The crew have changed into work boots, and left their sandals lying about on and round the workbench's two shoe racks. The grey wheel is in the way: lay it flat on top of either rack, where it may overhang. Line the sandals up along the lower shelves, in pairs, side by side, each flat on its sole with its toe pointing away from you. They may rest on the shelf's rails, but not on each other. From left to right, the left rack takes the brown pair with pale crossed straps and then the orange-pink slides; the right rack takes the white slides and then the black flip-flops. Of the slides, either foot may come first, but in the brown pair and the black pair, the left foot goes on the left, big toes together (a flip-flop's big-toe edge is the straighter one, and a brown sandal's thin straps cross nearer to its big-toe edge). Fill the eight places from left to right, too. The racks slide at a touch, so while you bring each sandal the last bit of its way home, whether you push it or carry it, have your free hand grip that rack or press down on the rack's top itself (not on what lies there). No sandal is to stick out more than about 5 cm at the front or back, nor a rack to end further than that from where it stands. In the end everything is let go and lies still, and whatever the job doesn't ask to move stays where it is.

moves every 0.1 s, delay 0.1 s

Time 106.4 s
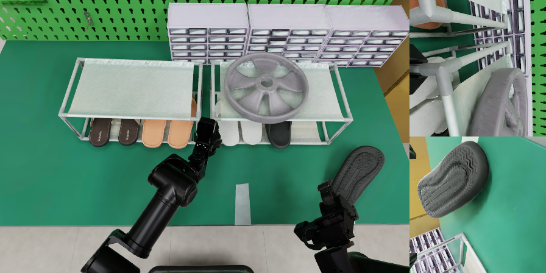C562 R617716310551551570428480567104e628634233 L511708372525538589596501473012e449682251

R514506488493493480500
R506504495496496490500
R502502498499499497500
hold
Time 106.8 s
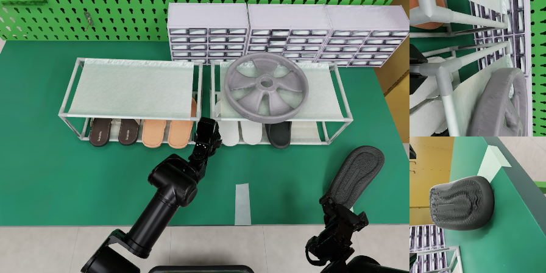C562 R621718307555546570422497563104e628634232 L511708372525538589596501473012e449682251

hold
hold
hold
R503514503499500501500
R506527507
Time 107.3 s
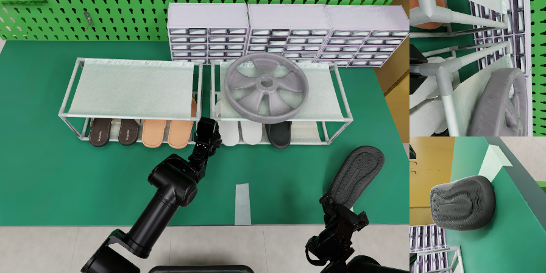C562 R621720308555546570422497563104e627635234 L511708372525538589596501473012e449682251

R508532510499499501500
R508534511
R510530511
R509527511
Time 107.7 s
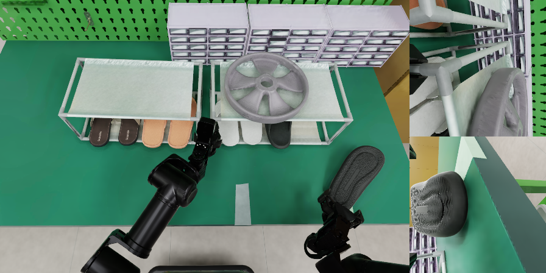C562 R625732312554547570422496563104e624641239 L511708372525538589596501473012e449682251

R509523511
R508520512
R504511507499500500460
R501503503499500500460
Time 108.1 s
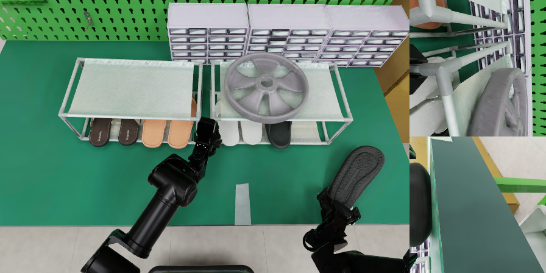C562 R628740316554548569422497563098e620646242 L511708372525538589596501473012e449682251

R500499501500500500460
R500499501501500500460
R500499501500500500460
R500499501500500500460
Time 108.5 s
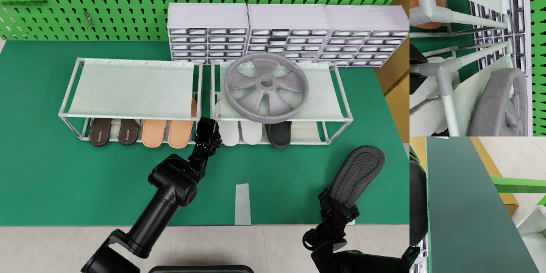C562 R628740316554548569422497563095e620646242 L511708372525538589596501473012e449682251

hold
hold
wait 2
R500485500502499504490
R499470500503498508490
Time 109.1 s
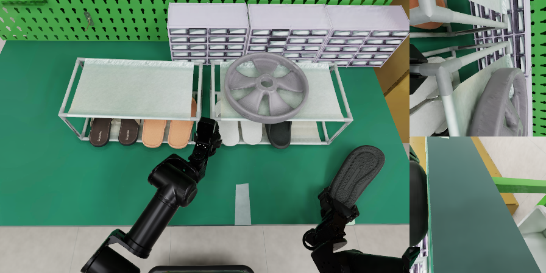C562 R627738316552549570421495562095e622644240 L511708372525538589596501473012e449682251

R501466500508498519490
R499470502512497529490
R499473500514498533490
R497474501515499534490
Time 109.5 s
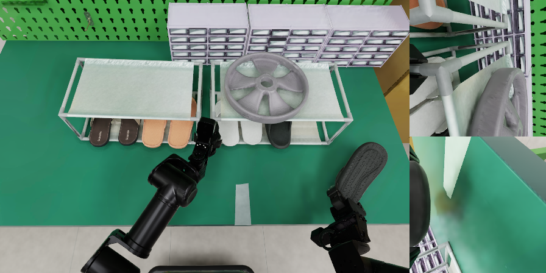C562 R626727316529553579428458555095e629633228 L511708372525538589596501473012e449682251

R495476501515500535490
R494476501514501536490
R493476502515501536490
R493475504515502535490
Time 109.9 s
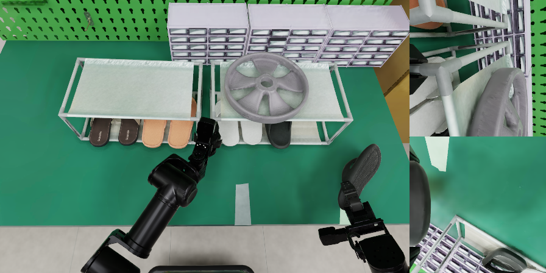C562 R622719316502545589463417542095e633625217 L511708372525538589596501473012e449682251

R493478503514503535490
R492478503514503535490
R492480502513504535490
R492483501512504535490
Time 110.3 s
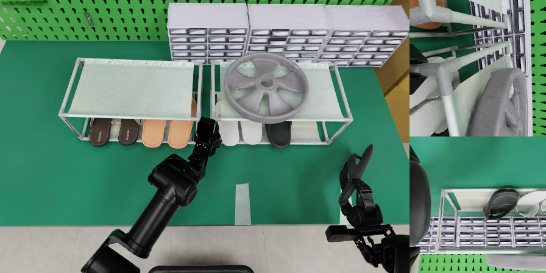C562 R618709318489524597513404525095e633624216 L511708372525538589596501473012e449682251

R488485502511503536490
R488488501509503537490
R488490500508503537490
R488492500507503537490
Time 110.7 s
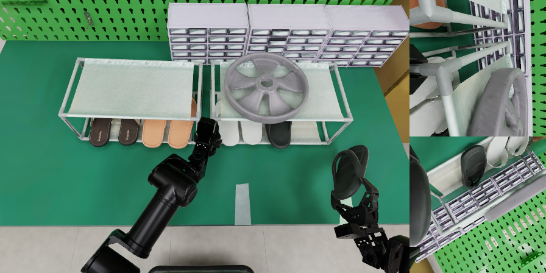C562 R613701319487501599563423509095e631629222 L511708372525538589596501473012e449682251

R487497500506502538490
R487500500505502538490e488534515
R488506500504502537490e485539512
R490509499503502537490
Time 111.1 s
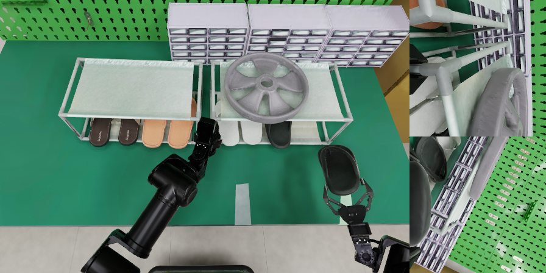C562 R609698320493488599592461502095e628639229 L511708372525538589596501473012e449682251

R490518500503501530490
R491522501503501523490
R493532497495500511490
R495537492489499502490e497509491
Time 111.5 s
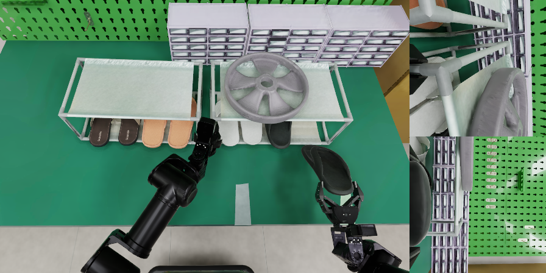C562 R606706321501486599600500499095e621652232 L511708372525538589596501473012e449682251

R500530490483500499490e513487484
R501524488479501501490
R502518488479501501490
R501517490479500501490
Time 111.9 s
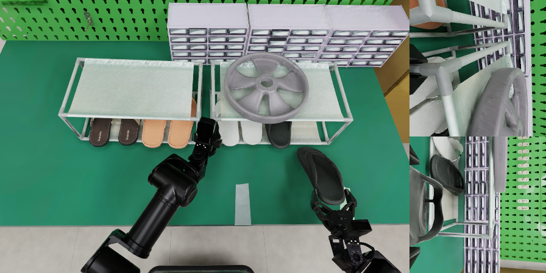C562 R606717317501513599600499499095e625646228 L511708372525538589596501473012e449682251

R500518491479500501490
R499516492479500501490
R499517492479501501490
R499516493479501501490
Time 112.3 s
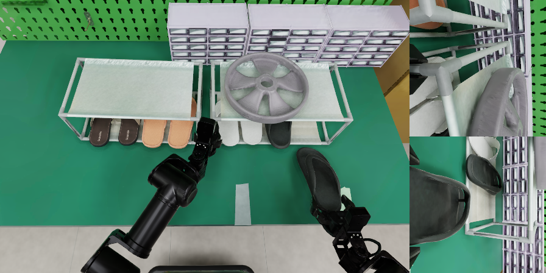C562 R606727313501544590600499499094e630635223 L511708372525538589596501473012e449682251

R500515496481500501490
R500513498483500501490
R500506500491500501490
R500498502
